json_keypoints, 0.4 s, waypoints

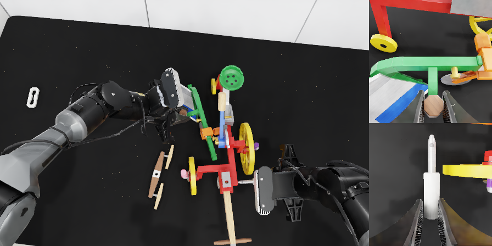R 268 -176 80, 21 29 -94, 96 15 26, 13. L 407 22 69, 24 -66 -71, -95 -32 -1, 16. Camera 103 -8 800, 36 3 -93, 9 -100 0
{"right": {"points": [243.2, -209.9, 192.4, 252.2, -177.9, 75.9, 283.9, -173.1, 84.5]}, "left": {"points": [378.5, 100.8, 154.8, 389.8, 15.8, 69.0, 423.8, 27.5, 69.5]}}

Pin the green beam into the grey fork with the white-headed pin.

{"right": {"points": [244.6, -201.5, 188.1, 260.4, -168.2, 73.4, 279.5, -165.3, 78.7]}, "left": {"points": [362.0, 84.9, 157.8, 379.9, 1.2, 73.1, 398.8, 7.6, 73.2]}}
